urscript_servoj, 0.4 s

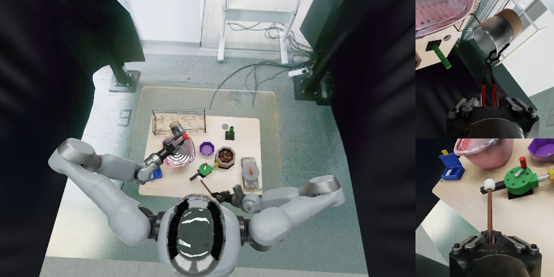R joints -1 33 -110 123 80 10 16, 187 -49 90, 21 67 -71, 59 -67 -45, 9. L joints -43 -38 145 -122 149 27 59, 456 132 324, 77 -62 -17, 58 56 59, 28. Camera 13 -20 1427, 37 1 -93, 5 -100 1
servoj([-0.0132, 0.5695, -1.9230, 2.1478, 1.4011, 0.1686, 0.2832]) # right
rq_move(232) # right
servoj([-0.7564, -0.6605, 2.5357, -2.1286, 2.5973, 0.4654, 1.0259]) # left
rq_move(184) # left

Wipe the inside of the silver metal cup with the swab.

servoj([-0.0970, 0.7234, -1.6985, 2.0861, 1.8013, 0.0473, 0.1820]) # right
rq_move(255) # right
rq_move(255) # left
